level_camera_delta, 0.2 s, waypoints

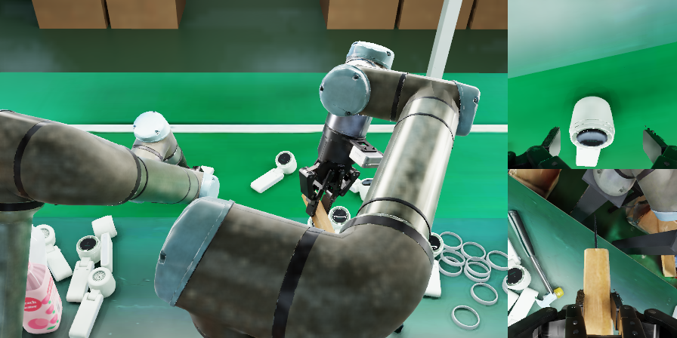R 124 663 708, -24 94 -22, -83 -32 -46, 30. L -197 887 1052, 10 89 44, -97 0 23, 88. Camera 962, 0 62 78, 100 0 0

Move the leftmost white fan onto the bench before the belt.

R499501500499500500470 L506517510500500500500
